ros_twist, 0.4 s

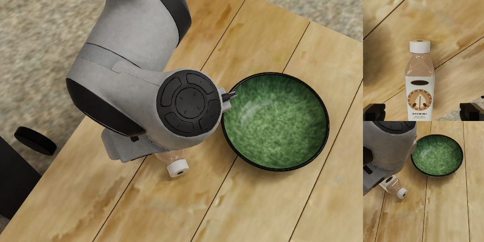R 428 146 123, -24 24 -94, -70 -72 0, 78. Camera 561 -105 791, -15 37 -92, 93 37 0

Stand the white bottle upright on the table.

twist: {linear: {x: 0.005, y: 0.008, z: -0.030}, angular: {x: -0.01, y: 0.03, z: -0.03}}
gripper: {position: 0.078}
